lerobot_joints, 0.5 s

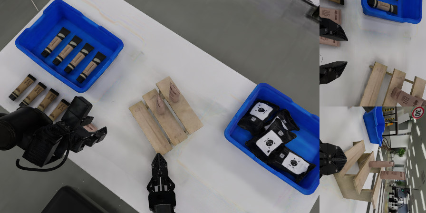R joints 16 -20 16 -98 -9 -9 21, 416 -75 57, 76 63 -19, 64 -77 0, 0. L joints -21 50 -47 -130 103 32 79, 382 141 87, 52 0 -86, -2 -100 -1, 48. Camera 309 -149 1027, 24 17 -96, 58 -81 0
{"right_j1.pos": 16.4, "right_j2.pos": -20.5, "right_j3.pos": 15.9, "right_j4.pos": -97.8, "right_j5.pos": -9.5, "right_j6.pos": -8.8, "right_j7.pos": 20.9, "right_grip.pos": 0, "left_j1.pos": -21.1, "left_j2.pos": 50.1, "left_j3.pos": -46.7, "left_j4.pos": -129.7, "left_j5.pos": 103.4, "left_j6.pos": 31.6, "left_j7.pos": 78.6, "left_grip.pos": 46}

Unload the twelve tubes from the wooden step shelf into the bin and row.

{"right_j1.pos": 16.6, "right_j2.pos": -20.6, "right_j3.pos": 15.9, "right_j4.pos": -97.7, "right_j5.pos": -9.4, "right_j6.pos": -7.8, "right_j7.pos": 20.8, "right_grip.pos": 0, "left_j1.pos": -12.4, "left_j2.pos": 39.6, "left_j3.pos": -59.8, "left_j4.pos": -122.2, "left_j5.pos": 44.4, "left_j6.pos": 10.2, "left_j7.pos": 61.6, "left_grip.pos": 54}
